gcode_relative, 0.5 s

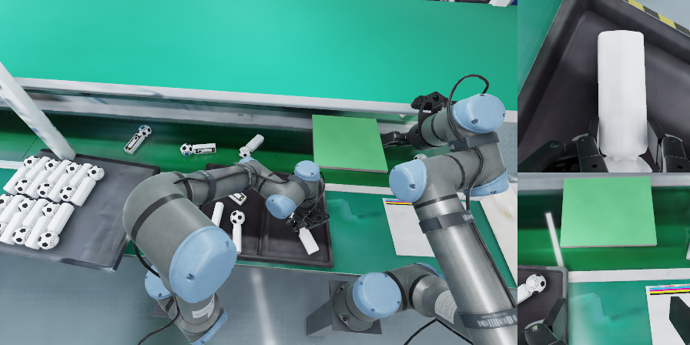R 382 -363 418, 48 1 -88, -1 -100 -1, 87. L 238 -120 73, -21 -10 -97, -47 88 1, 43. Camera -181 36 1039, 57 2 -82, 7 -100 2

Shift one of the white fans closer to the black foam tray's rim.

T2 G91 G1 X-8.8 Y1.9 Z10.3 A-0.2 B0.7 C19.6 S2.1
